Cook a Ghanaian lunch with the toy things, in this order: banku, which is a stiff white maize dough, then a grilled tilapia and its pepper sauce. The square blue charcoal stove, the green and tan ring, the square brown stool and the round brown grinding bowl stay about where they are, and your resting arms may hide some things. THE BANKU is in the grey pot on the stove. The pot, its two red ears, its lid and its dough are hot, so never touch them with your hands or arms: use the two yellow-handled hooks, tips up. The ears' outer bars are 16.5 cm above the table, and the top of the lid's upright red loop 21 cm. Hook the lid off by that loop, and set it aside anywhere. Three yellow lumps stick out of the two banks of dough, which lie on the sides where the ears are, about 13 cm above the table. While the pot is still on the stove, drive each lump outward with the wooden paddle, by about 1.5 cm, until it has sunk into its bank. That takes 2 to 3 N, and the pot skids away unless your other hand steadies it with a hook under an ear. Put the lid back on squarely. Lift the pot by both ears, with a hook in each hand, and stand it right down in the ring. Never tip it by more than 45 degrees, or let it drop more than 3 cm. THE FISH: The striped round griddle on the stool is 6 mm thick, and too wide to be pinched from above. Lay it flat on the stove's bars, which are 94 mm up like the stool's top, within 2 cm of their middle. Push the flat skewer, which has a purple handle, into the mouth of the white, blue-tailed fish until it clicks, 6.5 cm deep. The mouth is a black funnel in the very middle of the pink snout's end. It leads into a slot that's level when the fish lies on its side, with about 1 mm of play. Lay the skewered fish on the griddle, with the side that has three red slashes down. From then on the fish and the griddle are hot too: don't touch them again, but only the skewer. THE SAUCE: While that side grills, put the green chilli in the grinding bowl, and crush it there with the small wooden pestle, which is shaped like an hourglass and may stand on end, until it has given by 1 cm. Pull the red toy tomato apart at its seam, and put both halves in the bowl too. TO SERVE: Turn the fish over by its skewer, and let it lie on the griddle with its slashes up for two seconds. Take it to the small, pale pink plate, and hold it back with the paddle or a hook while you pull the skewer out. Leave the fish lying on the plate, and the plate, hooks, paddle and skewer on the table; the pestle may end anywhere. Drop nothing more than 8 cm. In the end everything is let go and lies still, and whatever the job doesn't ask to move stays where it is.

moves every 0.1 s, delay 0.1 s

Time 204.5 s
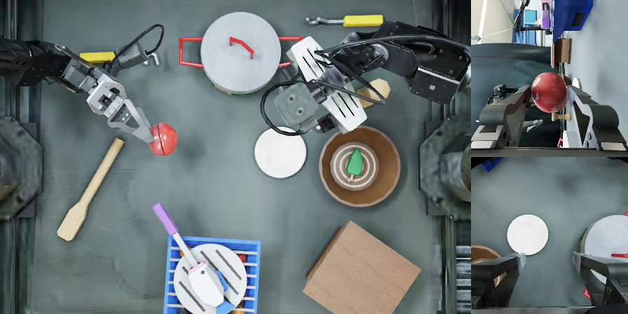C589 R524679275458588475556503418063 L468685261580500440501600500050

R468493492498507506500 L498501498
R463492492497509506500 L498500498
R456491490497511507500 L498500498
R468492491498507506500 L498500498
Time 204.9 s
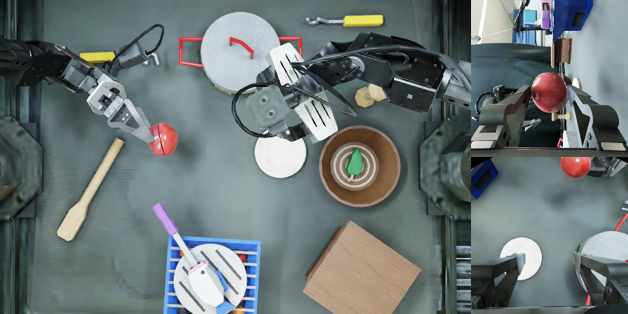C589 R511678272451584477546503411063 L468685261580500440501600500050

R467491491498507506500 L498500498
R463491492498509507500 L498500498
R457490490497511508500 L498501498
R468490491498507506500
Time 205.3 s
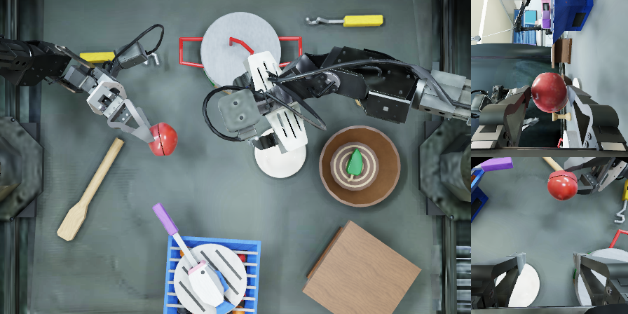C589 R502677269445581480537502407063 L468685261580499440501600500050

R468490491498507506500
R463490491498509507500
R458490490498510507500
R471490492499506506500
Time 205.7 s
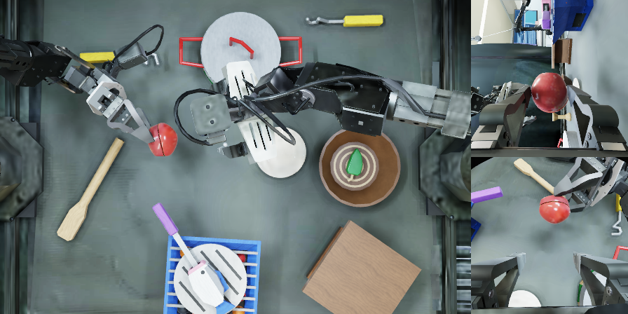C589 R489676266438577484525500403063 L467685261580499440501600500050

R476495494500503505500
R476498495500503504500
R475498495499504505500
R481496494500502504500
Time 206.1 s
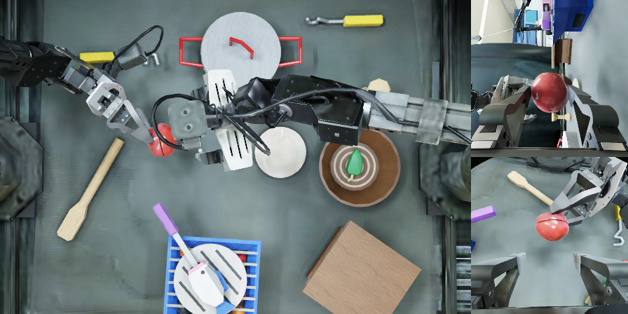C589 R482678264436575486522500402063 L467685261580499440501600500050

R486497496500501503500
R488498497
R488498497
R489497497501501503500
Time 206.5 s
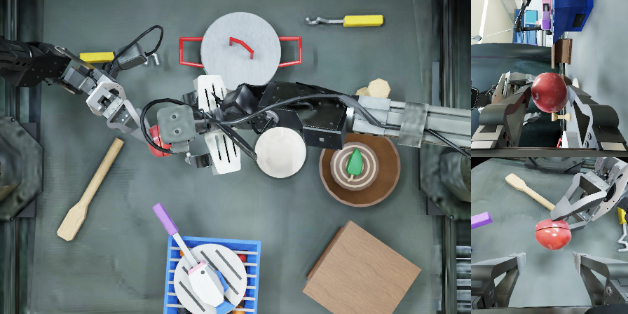C589 R479680264435575486521499402063 L467685261580499440501600500050

R490496496500501503500
R490496497501500503500
R491495498
R493492497501500503500
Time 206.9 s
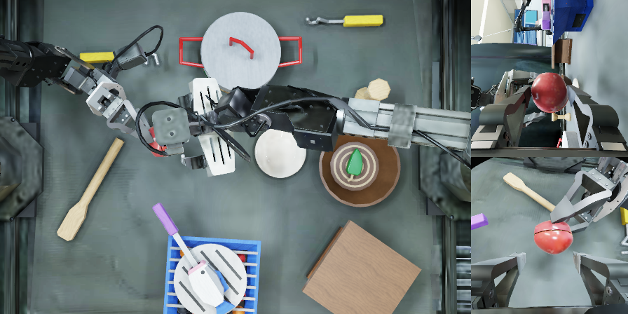C589 R476683263435575486520500402063 L467685260580499440501600500050

R494490498500500503500
R496490498
R498490500
R499490500
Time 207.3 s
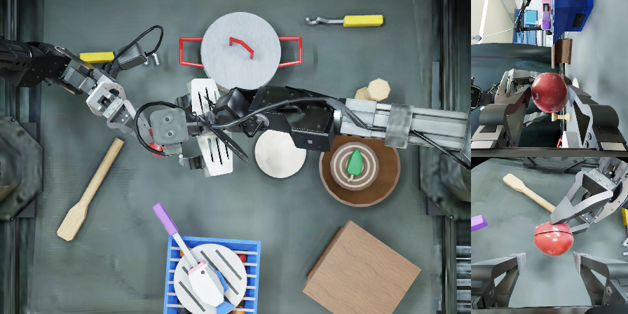C589 R476683263435575486520499402063 L467685260580499440501600500050

R498490500
R498490500
R498489500
R499491500
R499491500
R498490499
R498490500
R499491500
R499490500
R498490500
R498490499
R498490500
R499490499
R499490500
R499491500
R499490499
R498491499
R499491500
R499490500
R493491500
R489492499500500502500
R486496500
R487500499
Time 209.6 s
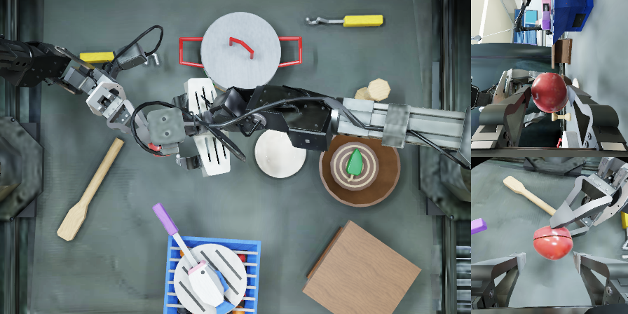C589 R474683263435574485521499402063 L467685261580499440501600500050

R489500499
R490499497
R491499497
R490498497
